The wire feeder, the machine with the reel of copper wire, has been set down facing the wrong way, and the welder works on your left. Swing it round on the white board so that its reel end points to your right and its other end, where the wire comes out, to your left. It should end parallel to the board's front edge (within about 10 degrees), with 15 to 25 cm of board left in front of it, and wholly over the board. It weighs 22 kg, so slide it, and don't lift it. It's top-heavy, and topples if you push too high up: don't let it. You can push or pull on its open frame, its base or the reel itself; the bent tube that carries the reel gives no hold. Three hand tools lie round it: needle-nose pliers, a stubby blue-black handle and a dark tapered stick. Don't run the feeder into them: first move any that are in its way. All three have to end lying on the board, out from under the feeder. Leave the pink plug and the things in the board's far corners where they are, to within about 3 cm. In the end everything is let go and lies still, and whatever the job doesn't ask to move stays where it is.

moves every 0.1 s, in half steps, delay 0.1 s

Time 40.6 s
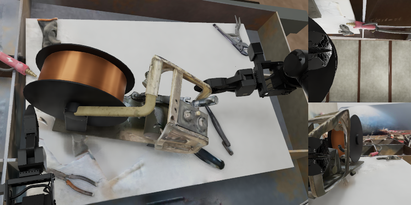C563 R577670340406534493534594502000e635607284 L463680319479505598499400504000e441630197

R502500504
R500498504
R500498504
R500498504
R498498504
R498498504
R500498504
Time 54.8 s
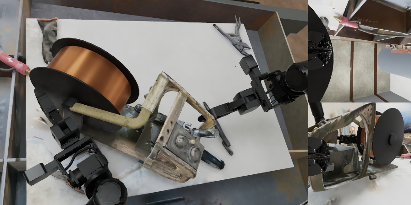C563 R578671316412536469533593514000e650601278 L465677329438505578497400505000e483654208

R502514458490494499500 L530482530506510498500
R502514458492494498500 L534482530506512500500
R502514460492496498500 L534482532506514500500
R502512462492496498500 L534484532506514498500
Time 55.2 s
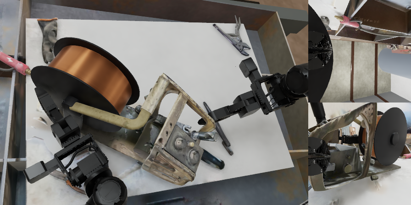C563 R578671313412535467533594512000e651601277 L465677331439505579497400504000e482654209

R502510464492496500500 L534484532504514498500
R502510464492496500500 L534484532504514498500
R500510464492496500500 L536484532506514498500
R500508464492496500500 L538484532506516498500
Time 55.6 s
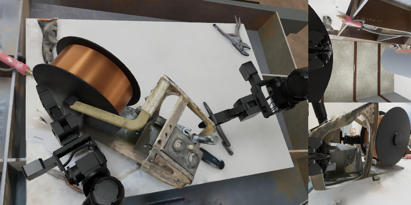C563 R579671310412533467531594511000e653602275 L466677333442505581497400504000e481653209

R500508464494496500500 L538484532504516498500e483496515
R500508466494496502500 L538484532504514498500e483496517
R500508466492496502500 L540484530504514500500
R500508466492496500500 L540484530506514500500
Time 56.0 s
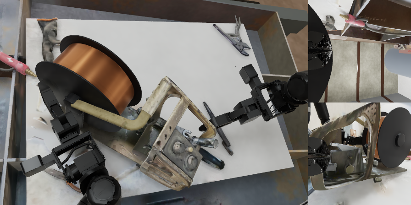C563 R579671308411532466530595511000e655602274 L467677335445505583497400505000e478653210

R500508466494498500500 L540484530506514498500
R500508464494498500500 L540484532504516498500
R500506464492498500500 L542486532504516498500
R500506466492498500500 L542486532504514498500
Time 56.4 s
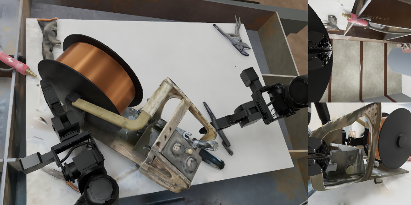C563 R579671306410530467529595510000e656602272 L468677337448505585498400505000e477652211

R500506466492500502500 L542486530504514498500
R500508468492502502500 L544484530504516498500
R500508466494500500500 L544486532506516496500
R498506466494500500500 L544486532506516496500
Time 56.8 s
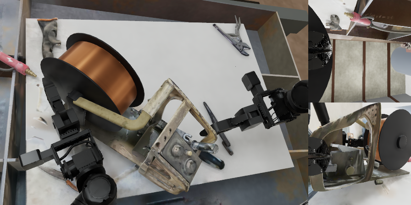C563 R579671305409529470527596509000e659603270 L469677339451505587498400505000e475652211

R498506466492500502500 L546486532504516498500
R498506466492500502500 L546486530504514498500
R498506466494500500500 L546486530504514498500
R498506464494500500500 L548486530504516498500e491496515
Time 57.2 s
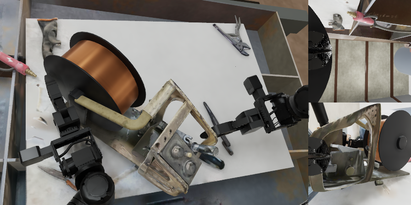C563 R579671303408527473526596507000e661603267 L470677341453505588498400505000e474652212

R496506464492500502500 L550486529504516496500
R496506464492500502500 L550484527504516496500
R496506464494498502500 L550484527504516498500
R496504462494498502500 L552484529504516498500
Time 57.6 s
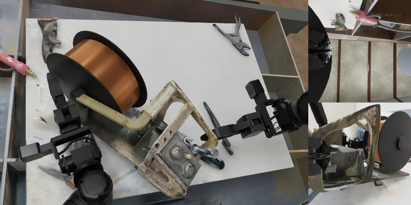C563 R579671302406525476525597506000e664603264 L471677343456505590498400505000e473651213

R496504462492500502500 L552486529506516496500
R496504462492500502500 L552486527506518496500
R496504464494500502500 L551486525504516498500
R494504464494500502500 L551486525504516498500
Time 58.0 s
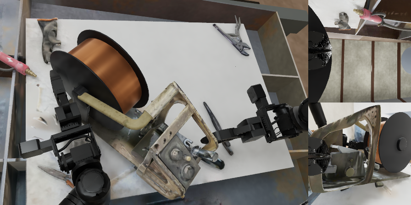C563 R579671300405523479523597504000e666603262 L473677345460505591498400505000e472651214

R494504464494498502500 L551486525504516496500
R494504462494498502500 L553486527504516496500
R494504464494500502500 L553486525504516498500
R494504462492500502500 L553486525504516498500
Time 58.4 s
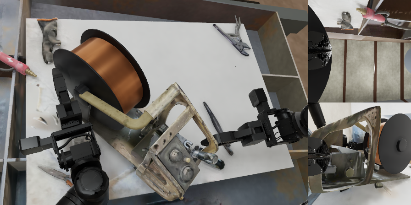C563 R579671298404522483522598504000e668603259 L475677347463505593499400505000e471651215

R494502462492498502500 L553486525504516496500
R494502462494498502500 L555486525504518496500
R492502462494500502500 L555486525504518498500
R500500500500500500500 L500500500500500500500
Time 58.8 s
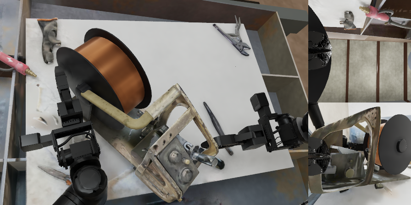C563 R579671297403521486521598503000e669603257 L476677348465505594499400505000e470650215

R500500500500500500500 L500500500500500500500
R500502508 L500498494
R502500508 L498498494
R500500506 L498500496
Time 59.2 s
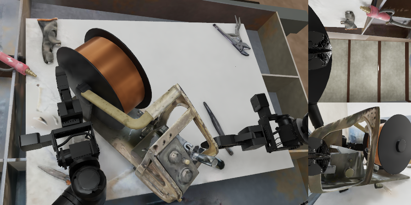C563 R579671297403521486521598502000e670603257 L476677348466505594499400505000e470650215

hold
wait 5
R500496498500504502500 L500502494500502500500
R500494496502506504500 L501502488500504500500
R501500486500502502500 L510498495
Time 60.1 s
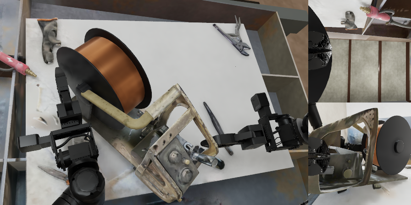C563 R579671298403519488519598503000e670603256 L476677347467505594499400505000e469650214

R499504482 L520494507502504500500
R499506480496498500500 L525490511504504498500
R499506476494498498500 L525490511502506498500
R499508472494498500500 L531488512502508496500
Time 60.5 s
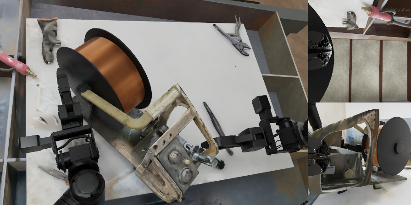C563 R579671297402519489519598502000e671603255 L478677347468505595499400504000e469650214

R496508466494496500500 L537488516504508496500
R496508464494496500500 L543486518504510498500
R496508462492498500500 L547486522504512498500
R496506460492498502500 L553486523504516496500
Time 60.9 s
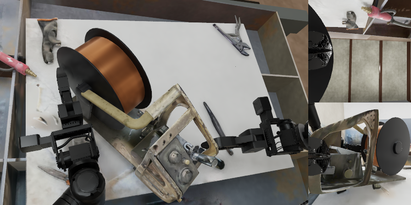C563 R579671297402519491519598502000e672602253 L478677348468504595499400504000e469650215

R494506458492498502500 L555486523504516496500
R494506458492498502500 L557486523504516496500
R494506458494498502500 L557486521504516496500
R492506456494498502500 L559486521502518496500
